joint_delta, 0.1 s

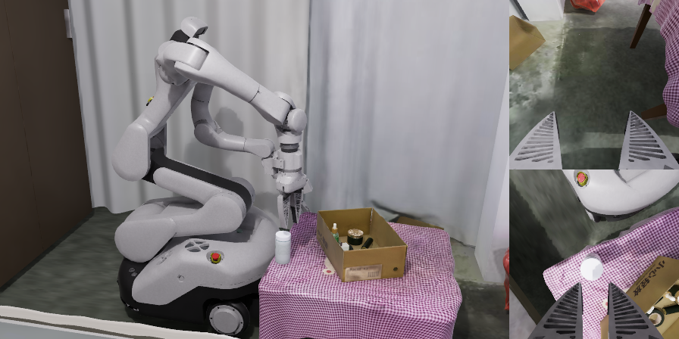R joints 81 -62 -158 -104 -9 26 51, 438 -353 151, 4 -2 -100, 49 87 0, 45. L joints 67 1 1 -102 1 55 0, 433 230 -143, 50 1 -86, -2 -100 -2, 119. Base. Camera 681 -1846 878, -22 91 -34, 97 23 0

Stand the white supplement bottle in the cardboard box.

R511479492480523485527501 B500500500
